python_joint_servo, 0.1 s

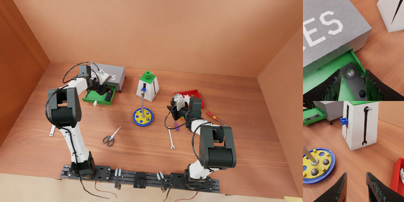R joints 3 91 35 21 -37 -22, 376 -132 121, 63 62 -47, 70 -71 -1, 27. L joints 11 116 80 -25 31 41, 485 261 97, 52 -42 -75, -61 -79 2, 33. Camera -132 -47 920, 55 3 -83, 9 -100 2
right.servo_j([0.054, 1.584, 0.607, 0.361, -0.643, -0.389])
right.gripper.move(0.027)
left.servo_j([0.184, 2.029, 1.402, -0.431, 0.542, 0.710])
left.gripper.move(0.033)

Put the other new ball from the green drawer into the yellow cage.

left.servo_j([0.192, 2.049, 1.420, -0.415, 0.559, 0.725])
